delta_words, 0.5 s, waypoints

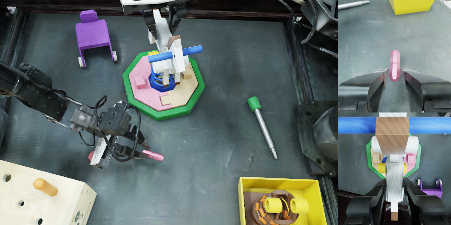R 9 468 415, 3 100 0, -96 2 -27, 26. L -26 645 208, 82 52 -24, -28 0 -96, 15. Camera 699, 4 90 44, 100 -5 0

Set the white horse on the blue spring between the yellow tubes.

R right 3 down 8 away 6 tipaway 0 close 26 L right 0 tipaway 0 close 15
